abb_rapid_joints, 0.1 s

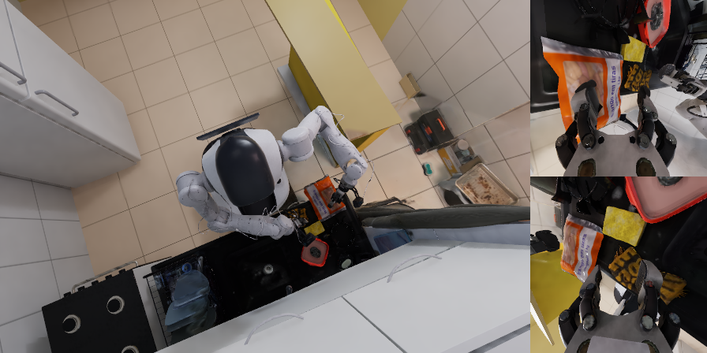R joints -53 -91 34 -95 -49 43 74, 331 171 202, 18 54 -83, 35 -82 -45, 63. L joints 120 -51 -123 -111 -2 3 -71, 288 372 210, 43 -53 -73, 21 -73 65, 67. Camera 273 -22 1631, -18 8 -98, 39 92 0
T_ROB_R: MoveAbsJ [-53.5,-90.5,34.1,-94.9,-49.4,43.3,73.7], vmax, fine, tool0;
T_ROB_R: g_MoveTo 62.5;
T_ROB_L: MoveAbsJ [119.5,-51.0,-123.1,-111.3,-1.9,3.3,-70.5], vmax, fine, tool0;
T_ROB_L: g_MoveTo 67.1;

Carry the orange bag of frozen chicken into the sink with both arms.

T_ROB_R: MoveAbsJ [-55.3,-93.3,35.6,-92.2,-47.3,44.3,72.8], vmax, fine, tool0;
T_ROB_R: g_MoveTo 62.9;
T_ROB_L: MoveAbsJ [124.7,-50.5,-126.4,-108.6,-4.5,-2.4,-69.8], vmax, fine, tool0;
T_ROB_L: g_MoveTo 67.8;
